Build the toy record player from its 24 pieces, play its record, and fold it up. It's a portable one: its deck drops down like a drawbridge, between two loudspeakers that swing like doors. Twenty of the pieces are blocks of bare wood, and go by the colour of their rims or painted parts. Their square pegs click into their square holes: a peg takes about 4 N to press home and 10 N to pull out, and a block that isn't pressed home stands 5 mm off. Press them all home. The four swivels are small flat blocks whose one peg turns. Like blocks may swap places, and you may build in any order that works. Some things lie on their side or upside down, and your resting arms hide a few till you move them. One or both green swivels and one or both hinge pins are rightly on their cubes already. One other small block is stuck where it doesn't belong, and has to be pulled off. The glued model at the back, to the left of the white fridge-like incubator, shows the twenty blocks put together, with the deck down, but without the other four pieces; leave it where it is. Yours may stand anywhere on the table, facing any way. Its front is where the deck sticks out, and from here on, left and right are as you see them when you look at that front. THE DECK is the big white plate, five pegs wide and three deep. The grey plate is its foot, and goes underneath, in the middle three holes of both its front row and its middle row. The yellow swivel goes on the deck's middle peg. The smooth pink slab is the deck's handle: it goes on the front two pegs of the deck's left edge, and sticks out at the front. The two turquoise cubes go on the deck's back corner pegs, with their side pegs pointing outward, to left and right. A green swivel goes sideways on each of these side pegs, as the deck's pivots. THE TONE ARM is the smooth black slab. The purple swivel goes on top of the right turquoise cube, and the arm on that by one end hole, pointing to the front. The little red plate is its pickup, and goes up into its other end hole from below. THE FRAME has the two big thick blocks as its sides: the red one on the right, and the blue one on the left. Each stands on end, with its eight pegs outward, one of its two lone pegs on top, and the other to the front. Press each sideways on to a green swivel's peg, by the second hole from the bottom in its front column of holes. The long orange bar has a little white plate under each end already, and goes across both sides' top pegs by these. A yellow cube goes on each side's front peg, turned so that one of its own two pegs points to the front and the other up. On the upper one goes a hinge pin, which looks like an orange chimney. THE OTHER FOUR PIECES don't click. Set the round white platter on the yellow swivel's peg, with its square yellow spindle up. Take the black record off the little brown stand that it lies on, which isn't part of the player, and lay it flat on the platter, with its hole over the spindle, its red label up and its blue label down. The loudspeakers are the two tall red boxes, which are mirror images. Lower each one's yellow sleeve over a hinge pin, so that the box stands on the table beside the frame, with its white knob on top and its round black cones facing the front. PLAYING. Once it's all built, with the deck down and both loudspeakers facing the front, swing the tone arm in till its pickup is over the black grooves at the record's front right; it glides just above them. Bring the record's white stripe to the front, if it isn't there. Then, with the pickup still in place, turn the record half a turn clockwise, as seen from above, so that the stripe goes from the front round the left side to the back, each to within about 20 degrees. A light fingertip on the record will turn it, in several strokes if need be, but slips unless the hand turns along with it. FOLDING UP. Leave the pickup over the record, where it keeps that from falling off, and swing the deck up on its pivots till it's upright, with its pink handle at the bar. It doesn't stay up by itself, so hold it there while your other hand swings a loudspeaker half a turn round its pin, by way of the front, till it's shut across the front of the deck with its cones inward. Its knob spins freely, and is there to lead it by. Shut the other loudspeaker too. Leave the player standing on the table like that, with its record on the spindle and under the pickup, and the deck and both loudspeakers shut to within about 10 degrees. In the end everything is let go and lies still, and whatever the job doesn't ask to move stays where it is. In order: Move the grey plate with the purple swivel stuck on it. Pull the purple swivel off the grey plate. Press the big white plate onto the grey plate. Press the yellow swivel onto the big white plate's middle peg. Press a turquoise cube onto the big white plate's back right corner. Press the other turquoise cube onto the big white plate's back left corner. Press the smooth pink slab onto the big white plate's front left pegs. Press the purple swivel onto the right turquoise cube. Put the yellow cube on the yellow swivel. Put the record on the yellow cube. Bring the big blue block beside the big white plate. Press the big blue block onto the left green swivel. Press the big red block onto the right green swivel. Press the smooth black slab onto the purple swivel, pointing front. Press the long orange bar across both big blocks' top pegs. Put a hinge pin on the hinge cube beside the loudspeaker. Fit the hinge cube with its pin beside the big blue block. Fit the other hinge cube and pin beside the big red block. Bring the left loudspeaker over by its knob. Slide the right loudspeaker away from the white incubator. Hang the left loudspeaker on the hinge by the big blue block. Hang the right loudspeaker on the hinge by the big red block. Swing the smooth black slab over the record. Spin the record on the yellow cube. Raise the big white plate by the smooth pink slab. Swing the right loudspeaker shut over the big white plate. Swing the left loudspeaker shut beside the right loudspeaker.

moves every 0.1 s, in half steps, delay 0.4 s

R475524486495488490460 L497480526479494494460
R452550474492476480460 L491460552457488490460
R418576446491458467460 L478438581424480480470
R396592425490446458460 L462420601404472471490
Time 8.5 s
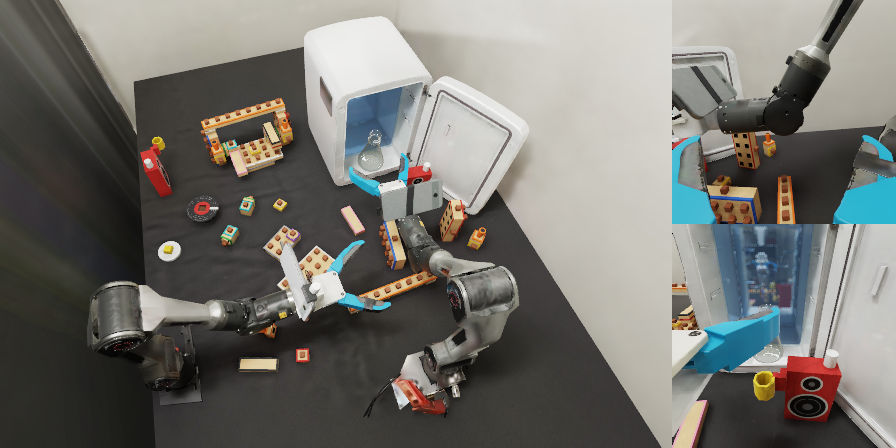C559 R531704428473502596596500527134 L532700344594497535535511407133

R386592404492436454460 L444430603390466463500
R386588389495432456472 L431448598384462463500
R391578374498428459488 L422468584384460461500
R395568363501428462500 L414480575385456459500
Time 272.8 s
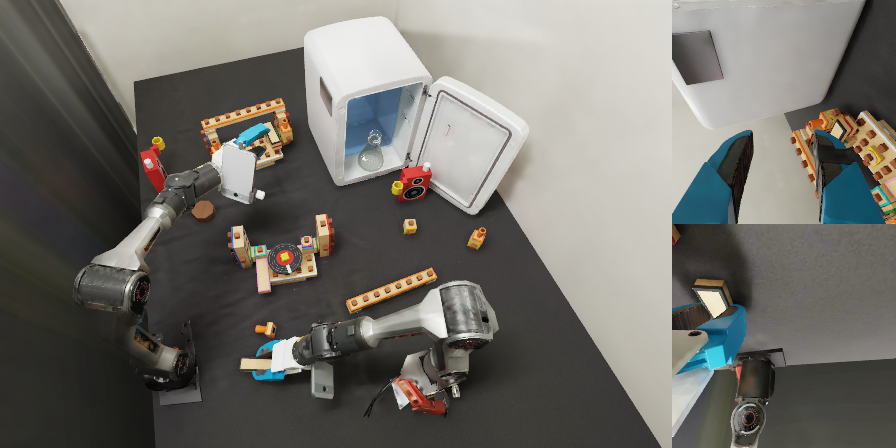C559 R461750306451587501499501400030 L458695437551534579469593480054

R569536509499490497490
R533552502498494499490
R504534500
R489510500500498506490
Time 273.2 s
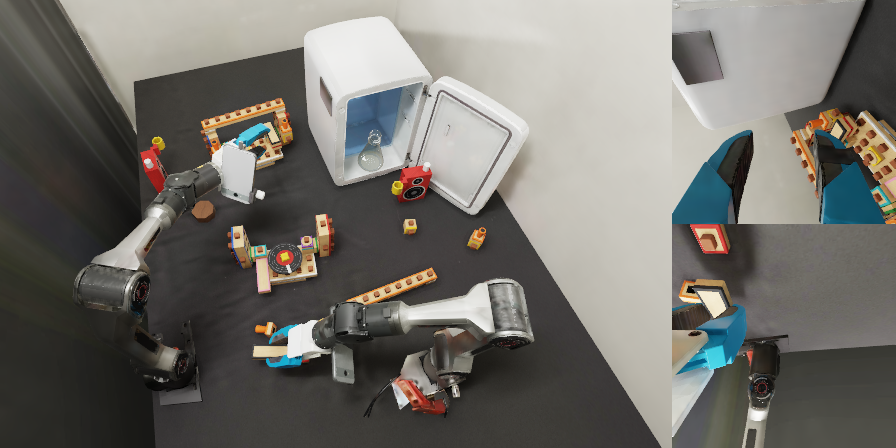C559 R476740311451587498505500400030 L458695437551534579469593480054

R487500501
R490500503
R493502502
R493502502
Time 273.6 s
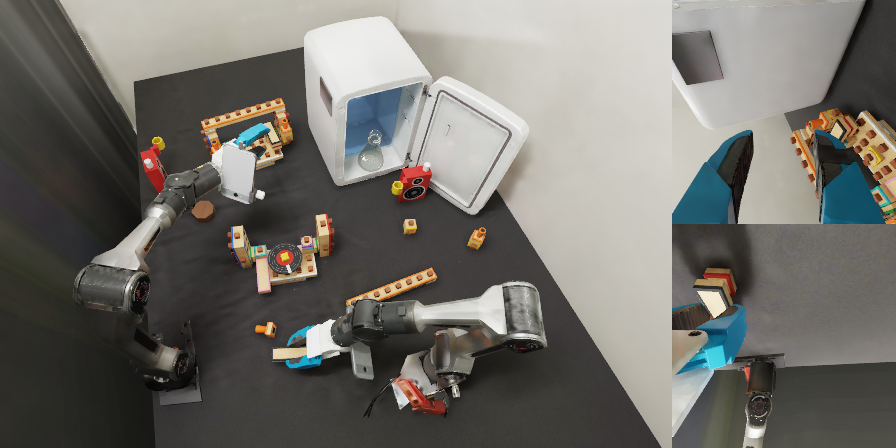C559 R479746310451587496507499400030 L458695437551534579469593480054

R496502500
hold
hold
hold
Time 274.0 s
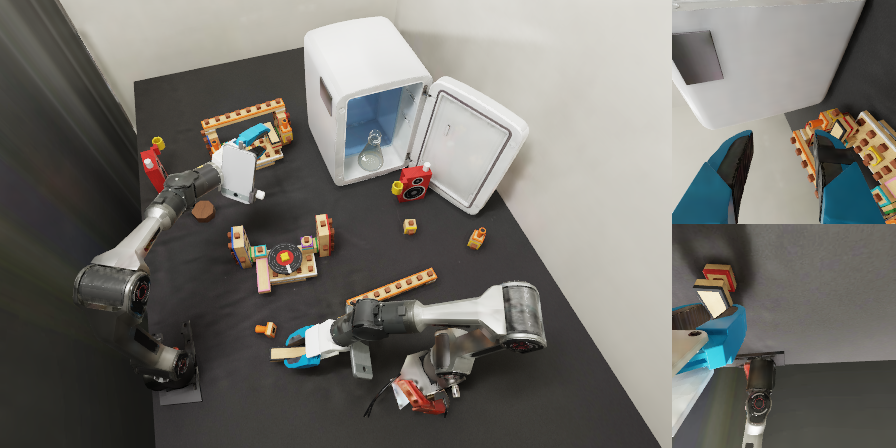C559 R478745311450587496507500400030 L458695437551534579469593480054

hold
R502502501
R504504500501500498490
R504506501
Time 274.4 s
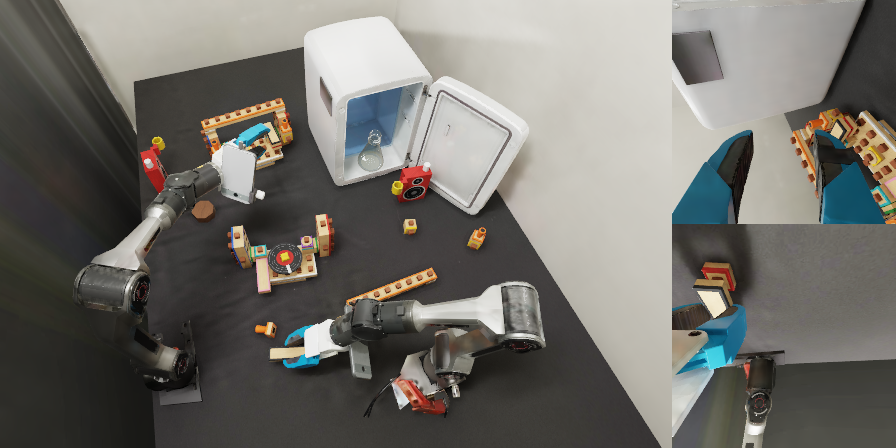C559 R478746311450587496507499400030 L458695437551534579469593480054

R502508501
R503508499
R502508501
R500508500
R502510501
R503512499
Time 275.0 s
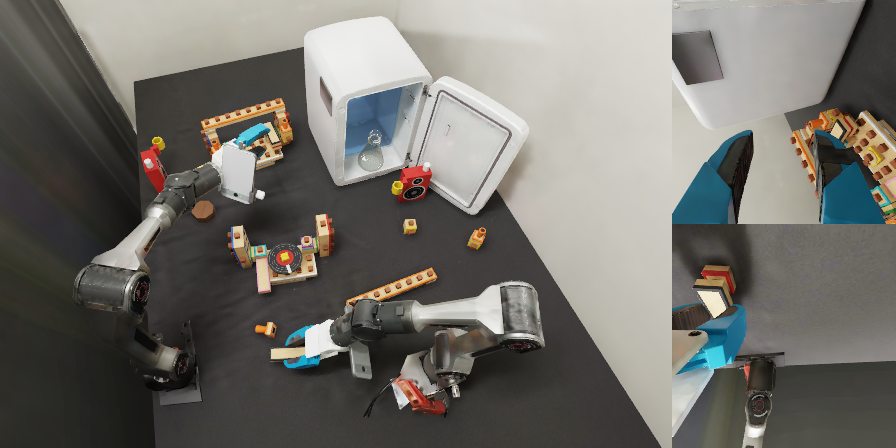C559 R479747311450587496507499400030 L458695437551534579469593480054

R503510499
R501504498
hold
hold
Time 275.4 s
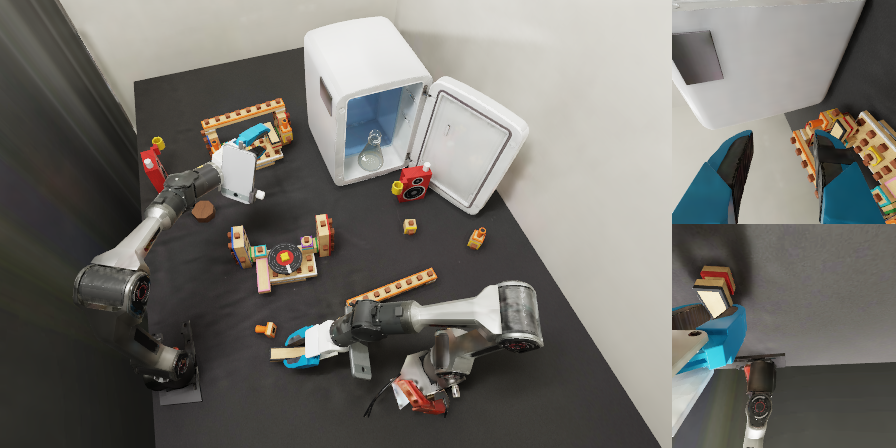C559 R479748311451587496507500400030 L458695437551534579469593480054

hold
hold
hold
hold
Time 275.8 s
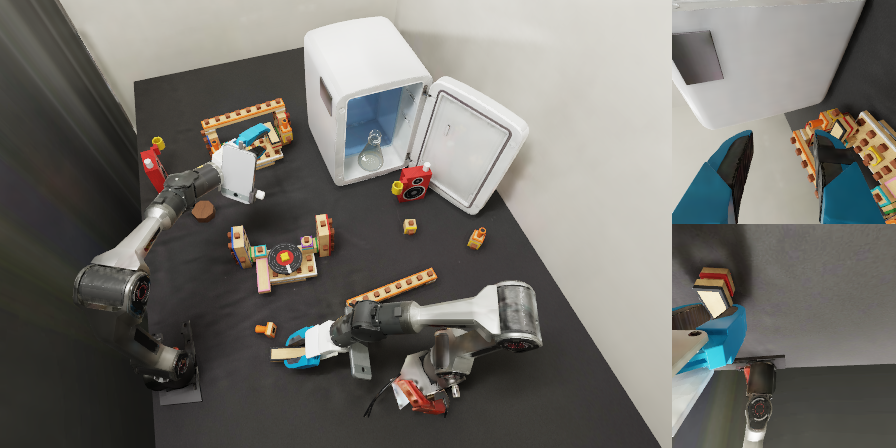C559 R478748311450587497507500400030 L458695437551534579469593480054

R500506500
R499512504
R508520501500500496490
R520528497499498491490
R529534496498498489490
R538542495497498484490
R545548493497500480490
R555552491496498477490
R562556489496498475490
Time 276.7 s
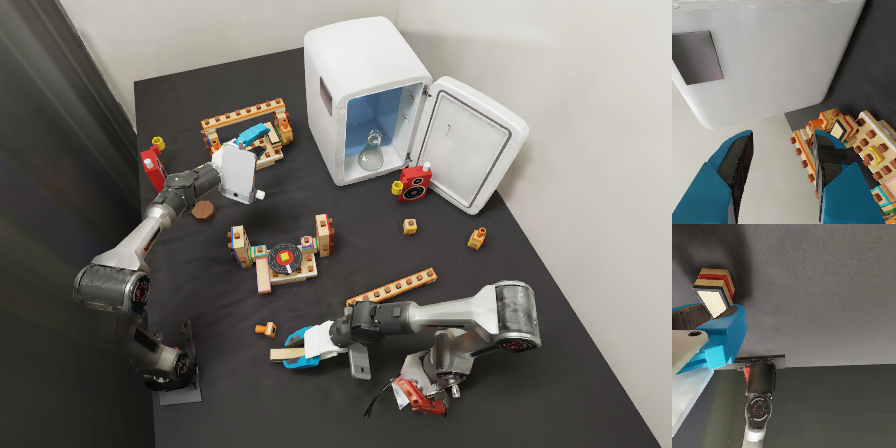C559 R478749311450586496507500400030 L458695437551534579469593480054

R569562487496498471490
R566562488495498473490
R566560488495498473490
R566558488495498473490
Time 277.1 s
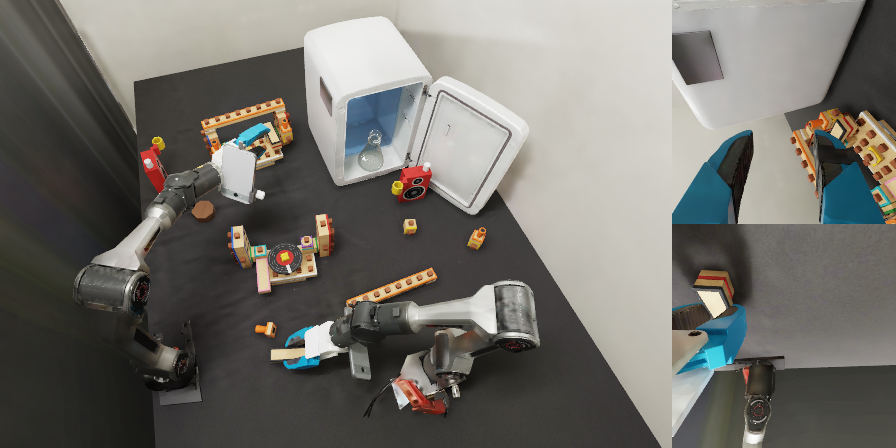C559 R478749311450586496507500400030 L458695437551534579469593480054

R566558488495498473490
R566558488495498473490
R566558488495498473490
R543534493497500484490
R523516496499500491490
R516510497498500495490
R509508499500500496490
R511510500
R511510500
R513512499
R513512499
R513512499
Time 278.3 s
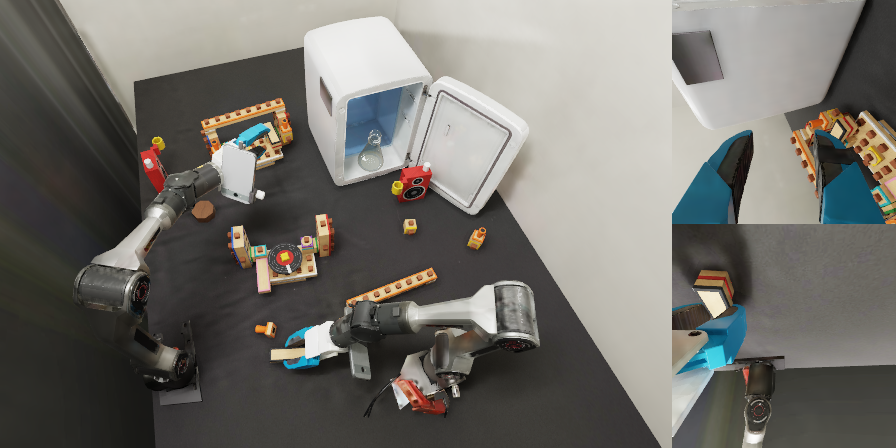C559 R478749311450586496507500400030 L458695437551534579469593480054

R513512499
R511510498
R509508499
R509508499
R509508499
R509508499
R509508499
R509508499
R509508499
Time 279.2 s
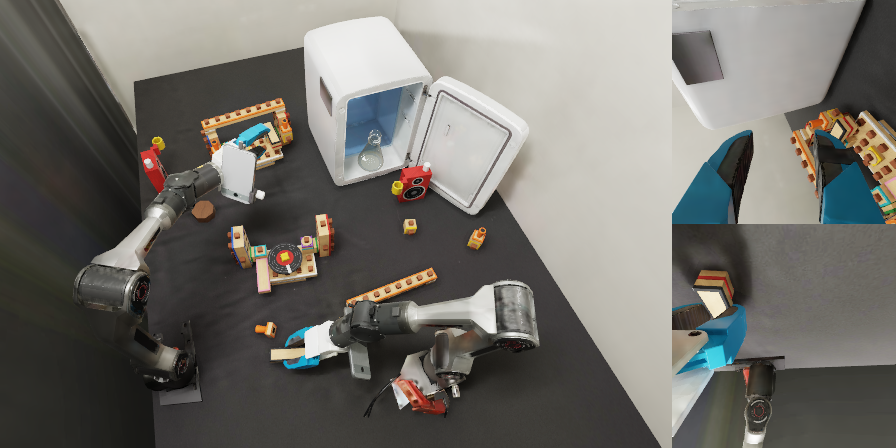C559 R478749311450587496507499400030 L458695437551534579469593480054

R509506499
R507506498
R507506498
R507506498
R507506498
R507506498
R507506498
R507506498
R507506498
R507506498
R507506498
R508474501
R510442502499502497490
R504418542496526494490
R482390583495552496490
R452374627500578506490
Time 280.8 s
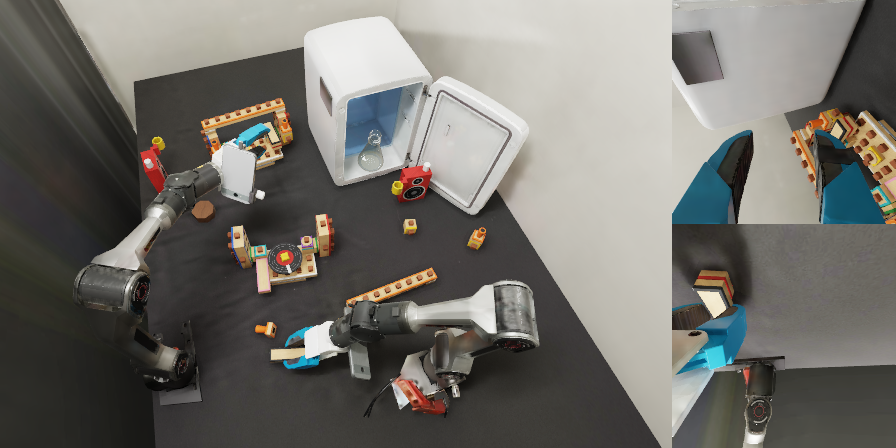C559 R479749311451587496507499400030 L458695437551534579469593480054

R428370652504590517490
R432382665509596522490
R440390666510598525490
R451392665514598531490
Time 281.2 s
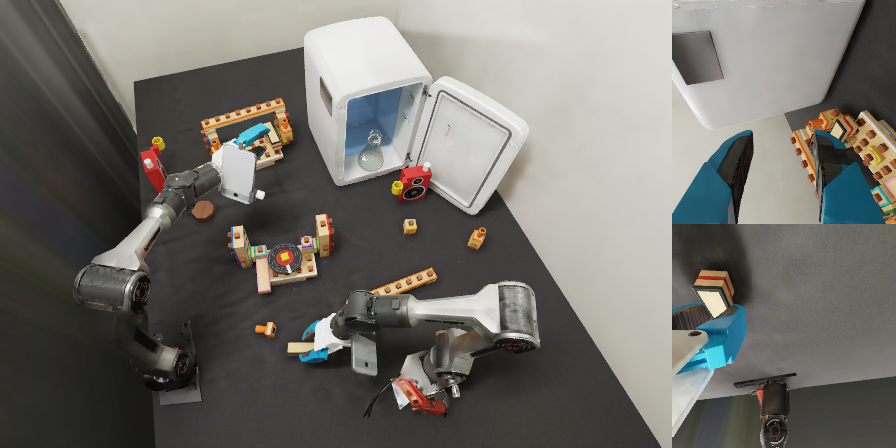C559 R487743323470595505479498402030 L458695437551534579469593480054

R457392666516598536490
R465400656519592539490
R471406647521588540490
R480434616522572534490
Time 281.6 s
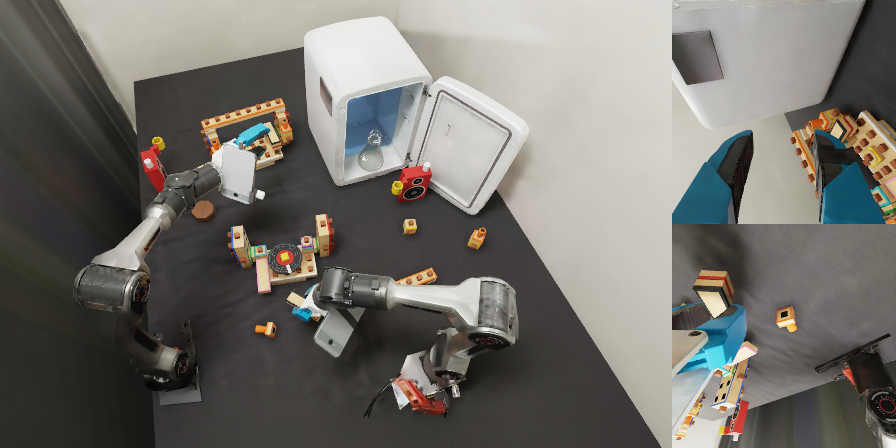C559 R488734348481595526431506428030 L458695437551534579469593480054

R488456594519558530490
R478478558514534526490
R466490534510514525490
R459482525509504522490
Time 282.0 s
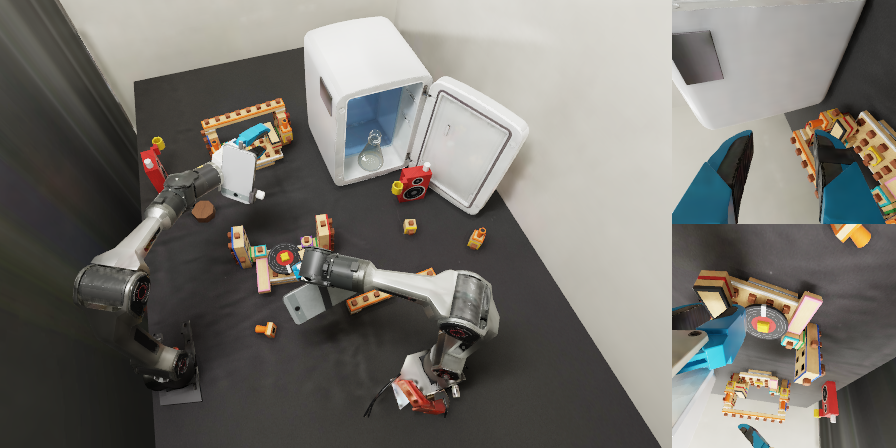C559 R492730368494590543405508470030 L458695437551534579469593480054

R457474523509500522490
R456470520508498520490
R457470518508496520490
R457470518506496519490
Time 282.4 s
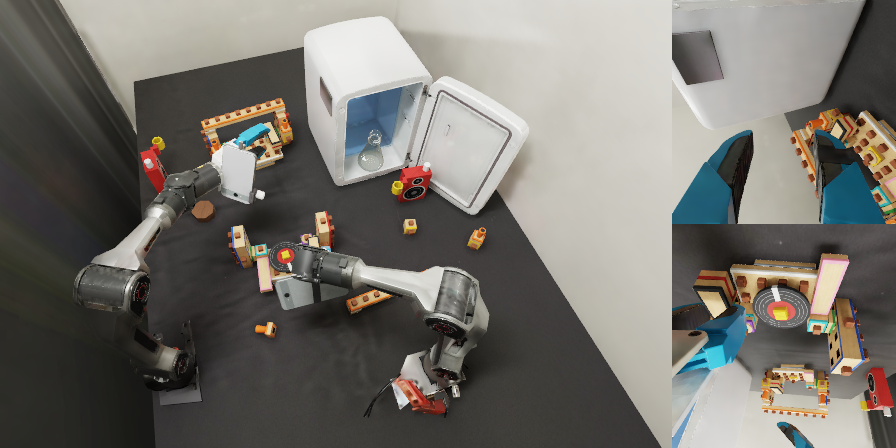C559 R494732372497589546402506481030 L458695437551534579469593480054

R458470516506496519490
R460470515506496519490
R462472511504496517490
R466474506505496515490
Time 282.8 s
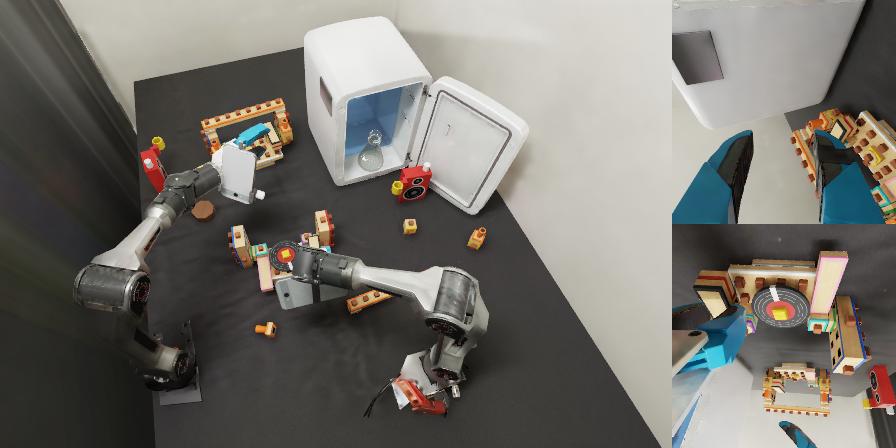C559 R494733372497588547402506482030 L458695437551534579469593480054

R469476503504494512490
R474478501503496510490
R483482500502496505490
R494490498
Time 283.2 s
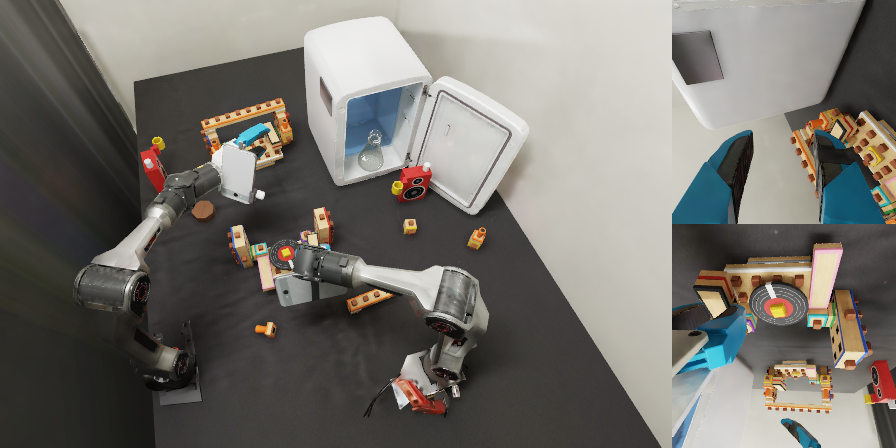C559 R493732374495588547401503483030 L458695437551534579469593480054

R506500496
R509508493
R511508493
R511508493
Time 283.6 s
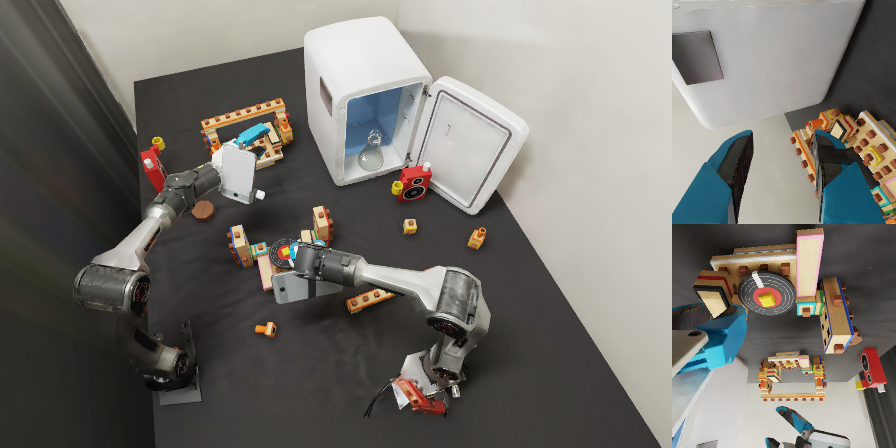C559 R488729375488586550402497481030 L458695437551534579469593480054

R508508495
R506506496
R504506495
R501504496
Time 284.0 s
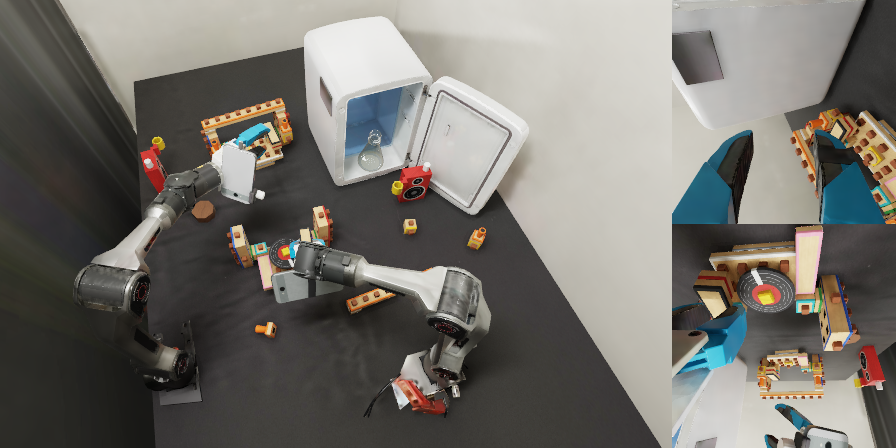C559 R489729375489586549402498481030 L458695437551534579469593480054

R501504496
R501504498
R501504498
hold
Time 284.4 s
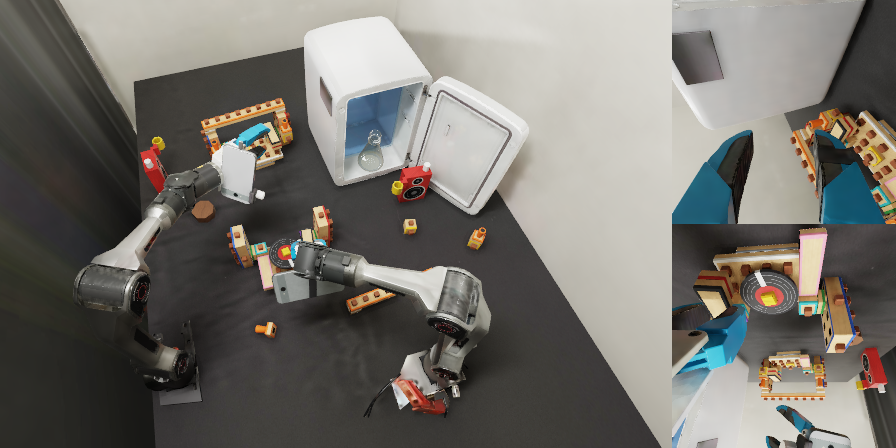C559 R489729375490587549402499482030 L458695437551534579469593480054

R500502513500490500490
R497500525500482500490
R493498530499478502490
R493494531501482503490
R492492522500488504490
R493492514500494504490
R495492509
R495492507
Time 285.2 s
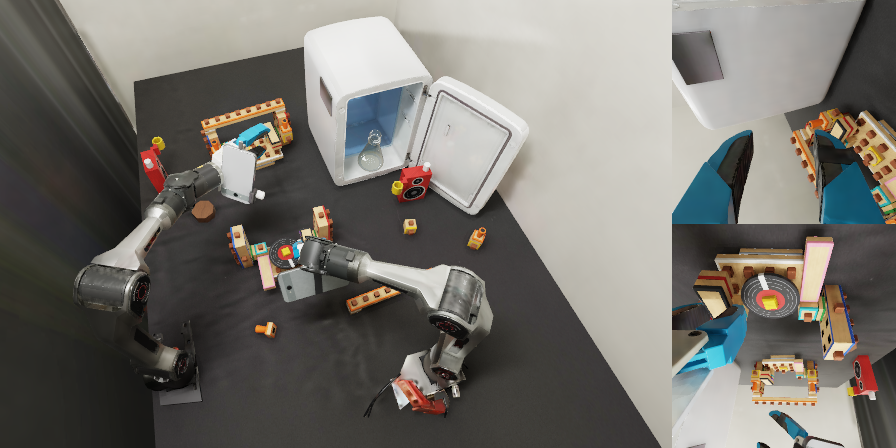C559 R490730377487588547404500472030 L458695437551534579469593480054

R495492509
R495492509
R495494507
R497496503
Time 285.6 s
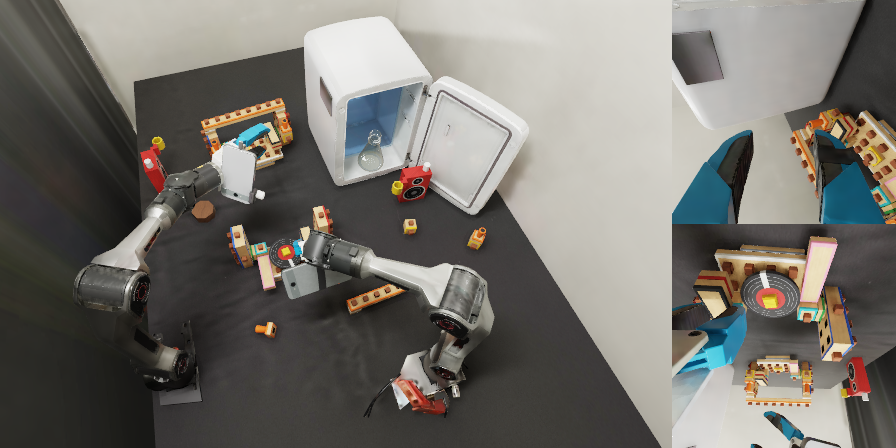C559 R489730378485588546405500469030 L458695437551534579469593480054

hold
hold
hold
hold
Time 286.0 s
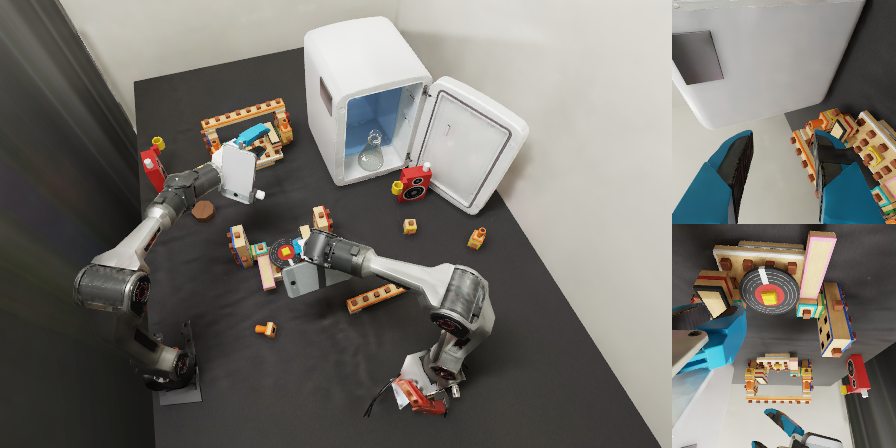C559 R489730379484587546405499469030 L458695437551534579469593480054

R504502501
R505502504502502501490
R505506504
R503508503
R501506503
R500504504
R501508503
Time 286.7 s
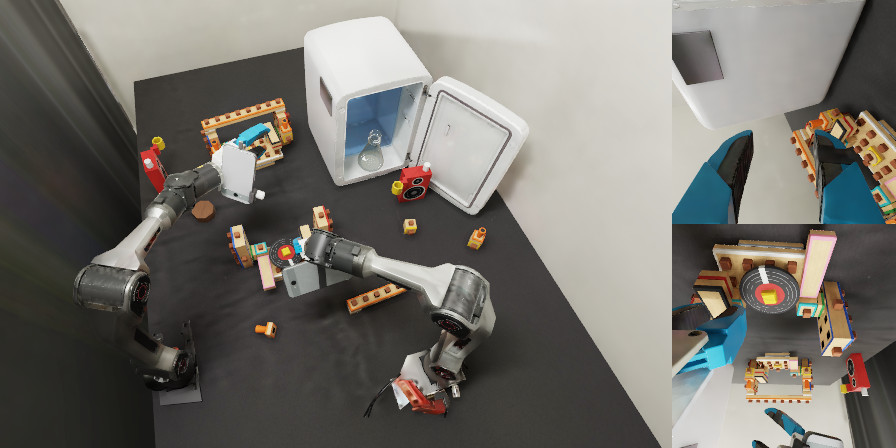C559 R489730379484587546405498469030 L458695437551534579469593480054

R501508503
R501512503
R502514501
R502512501
